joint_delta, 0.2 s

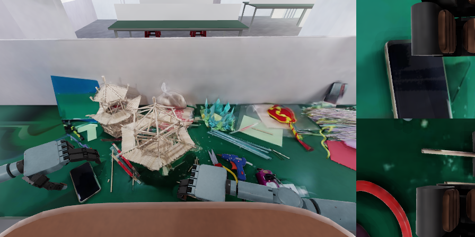R joints 124 -59 3 106 -44 -7 -104, 226 -70 20, -8 -10 -99, -66 -74 13, 61, tips -75 -68 112, -88 -140 119, -65 -152 116, -14 -82 62, 5 -92 54. L joints -61 -42 -123 100 -137 -70 -89, 312 390 64, -3 1 -100, 81 -58 -3, 118, tips -79 56 118, -106 188 105, -81 201 100, -12 82 61, 8 91 52. Torso joints 24. Base. Camera 57 -2 600, 72 -1 -70, -1 -100 0

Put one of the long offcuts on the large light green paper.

R505488495489504498504487t500498498i504509499m503507499r500500500l500500500 L500500500500500500500502t500500500i500499500m500499501r500500500l500500501 B500500500
